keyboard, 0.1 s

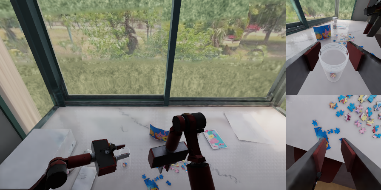R 95 618 355, -10 99 2, 95 9 30, 27. L -92 597 434, 84 30 44, 47 0 -88, 49. Base. Camera 723, 0 52 85, 100 0 0

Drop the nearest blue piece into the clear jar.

R> d7 f10 s3 q6 l2 x1 L> x10
